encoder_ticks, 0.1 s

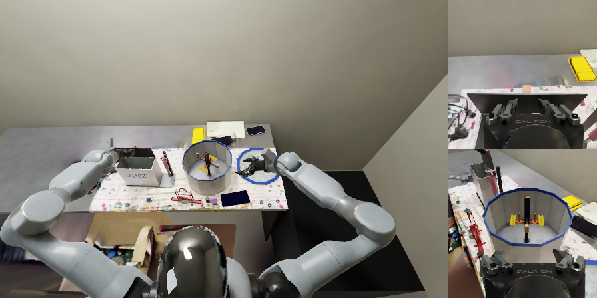R joints -117 -27 81 98 84 -21 -30, 569 -163 258, 44 64 -64, 82 -57 0, 84. L joints 99 48 -39 -79 -134 15 5, 704 426 275, 73 -7 -68, -9 -100 1, 38. Camera -51 -62 1164, 64 -2 -77, -5 -100 -2
715,1741,2964,3159,3002,1804,1710,84,3170,2597,1605,1148,522,2222,2108,38

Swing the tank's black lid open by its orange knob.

727,1736,2948,3159,3007,1809,1710,85,3199,2614,1589,1191,512,2232,2119,38
